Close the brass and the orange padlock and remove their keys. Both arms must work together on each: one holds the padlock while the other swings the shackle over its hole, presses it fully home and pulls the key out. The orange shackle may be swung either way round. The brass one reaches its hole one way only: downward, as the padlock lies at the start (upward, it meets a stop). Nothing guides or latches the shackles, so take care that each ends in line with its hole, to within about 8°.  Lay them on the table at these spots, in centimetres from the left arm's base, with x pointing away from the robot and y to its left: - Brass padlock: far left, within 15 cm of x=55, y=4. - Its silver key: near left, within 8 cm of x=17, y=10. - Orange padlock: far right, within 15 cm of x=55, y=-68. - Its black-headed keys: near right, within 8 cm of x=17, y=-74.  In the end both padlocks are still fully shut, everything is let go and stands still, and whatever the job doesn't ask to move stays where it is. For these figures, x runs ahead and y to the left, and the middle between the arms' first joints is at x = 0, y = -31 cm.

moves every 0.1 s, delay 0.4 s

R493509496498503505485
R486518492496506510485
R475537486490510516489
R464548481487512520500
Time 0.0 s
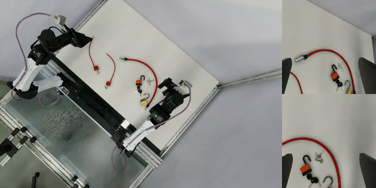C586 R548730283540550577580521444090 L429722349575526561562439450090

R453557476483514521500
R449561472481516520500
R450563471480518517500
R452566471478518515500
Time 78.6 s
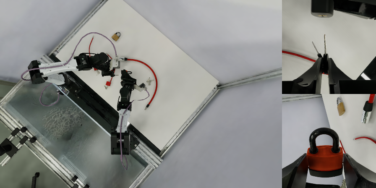C586 R478778310517531593502595468046 L458780304568571482503473404006

R501501499 L501497501
L501498500
hold
hold
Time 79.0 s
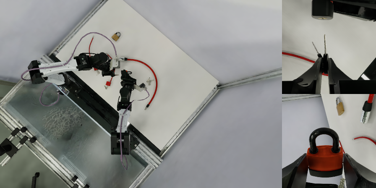C586 R478778310517532593502595467046 L458779305569570483503473404006

hold
hold
hold
R510518490488494495490
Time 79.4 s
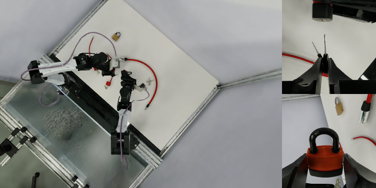C586 R478779310517532593503594467046 L459779305570569483503473404006

R520537479476487490490
R538545470466482487490
R550542466460478485490
R553531467459474486490
R552529467457470487490
R551539462452468488490
R550548454446467490490
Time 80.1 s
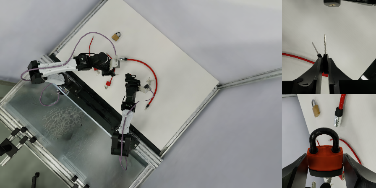C586 R487787304515549586512585449046 L459779305570569483503474404006

R553547451445468491490
R557540451446468491490
R562533456451471490490
R566529459455474490490
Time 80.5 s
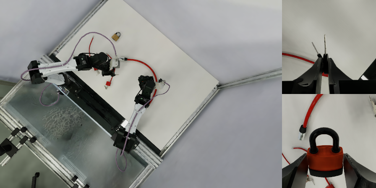C586 R510789300512573568537560429046 L459779305570569483503474404006

R564529460464480493490
R562529461471485496490
R555531461478491500490
R551530465484495501490
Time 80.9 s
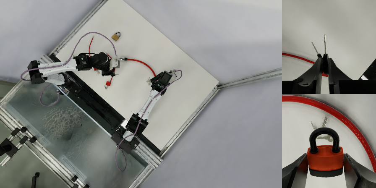C586 R533798296512592536561522424046 L459779305570569483503474404006

R537532472489497502490
R525532478492498503490
R509533484492498504490
R503533489494499504490
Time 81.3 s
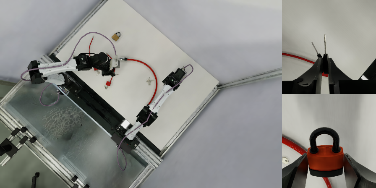C586 R556804291518596520571502429046 L459779305570569483503474404006

R497532493494498504490 L501500499
R494531493494499504490 L502500499
R491531490494499505490 L507501492501501500495
R490532488493500506490 L512502485502502499495
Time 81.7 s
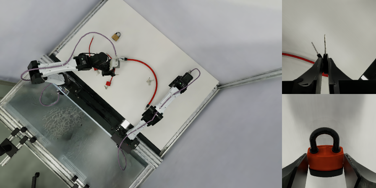C586 R566811285518597516571499429046 L459779305570569483503474404006

R490528488493500506490 L522505468503505498495
R491522490493500505490 L531508455505507497495
R490519489493500506490 L541512443506509497495
R487519486492500507490 L547512438507510495495
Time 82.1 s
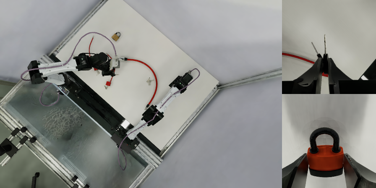C586 R567815286519597517571498430046 L459779304570569484503474403006

R489508487493500506520 L551511436508510494495
R491498489494500505520 L552510436508510493495
R497476492499500500519 L552510435508510493495
R503453495504499495500 L552511435508510493495
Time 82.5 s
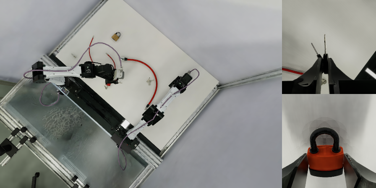C586 R567816286519597517571498430046 L465783288567571479492478403006

R500435485509499490500 L551513435509510494495
R497417477514499485500 L550514435509511495495
R491411463517500483500 L553511435509511492495
R493411459521501480500 L554510437509512490495
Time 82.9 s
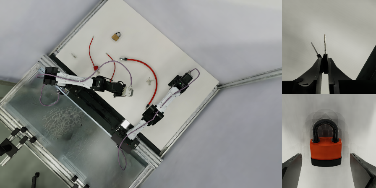C586 R568814286520596518572498430064 L478788266565571474477486404006

R493422459521501480500 L556511443509512486495
R491433461520500481500 L560512448509512482495
R492443467518499483500 L559522459509511480495
R491451471516499485500 L560529465508510477495
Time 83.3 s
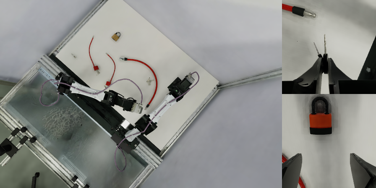C586 R565790279534589531571497430064 L494791243567568469464493407005

R493466479512499490500 L556530469508510475495
R495479485508499494500 L555525470507510472495
R498496494504498499500 L544516469507510473495
R499509499 L533514470508510475495
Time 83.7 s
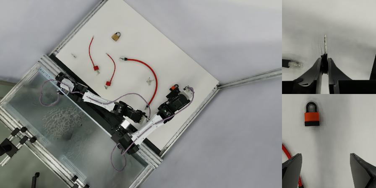C586 R562765265553570548569497428064 L511797227572560465453504412005

R499515501498498504500 L517519475508509481495
R498515501498499504500 L509518477507508484496
R499514500498499504500 L505512481505506487495
R499514500498499504500 L503511485504504490495
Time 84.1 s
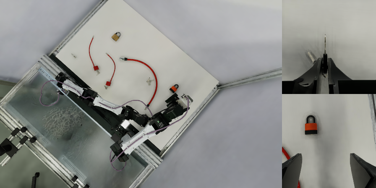C586 R561753260561558555568497427064 L525808219580546461448520417005

R499512500498499504500 L502513490503502493495
R500511500498500503500 L501514494502501495495
R500511499498500503500 L501512496501501496496
R500510499498500503500 L501512498501501497495
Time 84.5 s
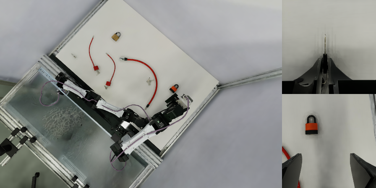C586 R561754260560558555569498428064 L527814213581539457444531423005

R500507499498500502500 L500512498
R499504499 L499514498
L499515499
L499516499
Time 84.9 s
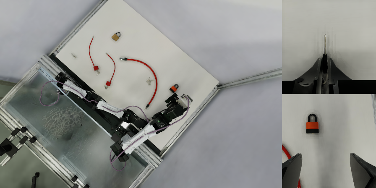C586 R561755261559559556569499428064 L528814211582536456444533424005

L498515499
L498512499
L497511500
L496511500502500503495
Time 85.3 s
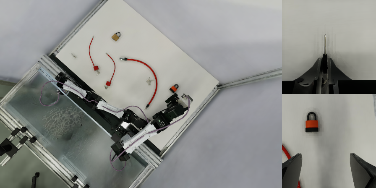C586 R561757260558560555570499428064 L528814211583535456445534424005

L496511501502499503496
L497511501502499504496
L497510501501500504496
L497510501501500504496
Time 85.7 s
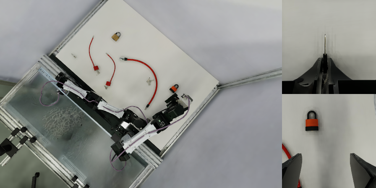C586 R561757260558561555570499428064 L529815211583533455445536424005

R501498500 L497510502501500504496
L497510502501500504496
L497510502501500504496
L497509502501500504496
